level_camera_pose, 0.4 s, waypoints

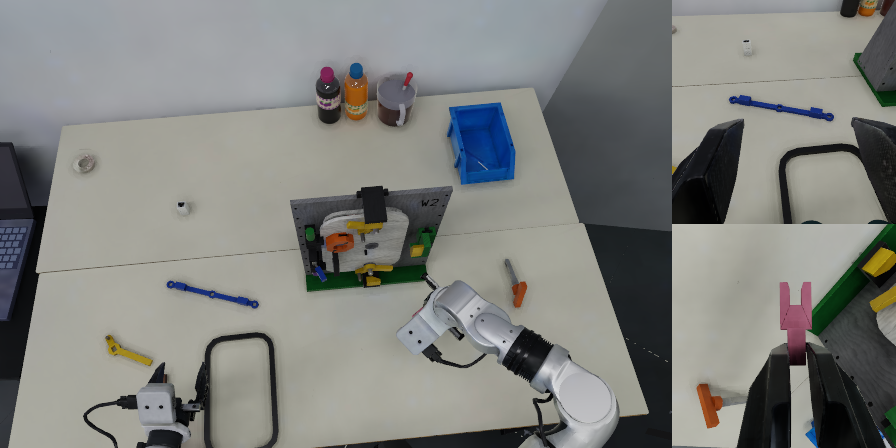R 150 868 261, -7 96 28, -68 -25 69, 9. L -269 837 150, 0 33 94, 100 -1 0, 61. Camera 1017, -2 90 44, 100 2 0
R537717315493596528432475569009 L433709287500533594600499500061

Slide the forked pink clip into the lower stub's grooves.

R531712324504583556409479537000 L433709287500533595600499500062
